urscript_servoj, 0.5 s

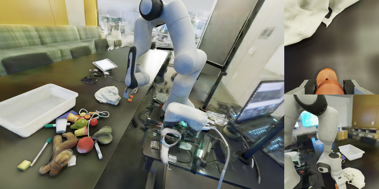R joints -25 40 7 -152 13 197 17, 350 -124 48, 8 -2 -100, -8 -100 1, 34. Camera 99 640 587, 16 -83 -54, -95 -28 14
servoj([-0.4347, 0.6978, 0.1264, -2.6508, 0.2355, 3.4387, 0.2932])
rq_move(142)

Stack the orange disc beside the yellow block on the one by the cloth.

servoj([-0.4821, 0.7835, 0.1546, -2.6014, 0.1869, 3.4763, 0.2805])
rq_move(152)
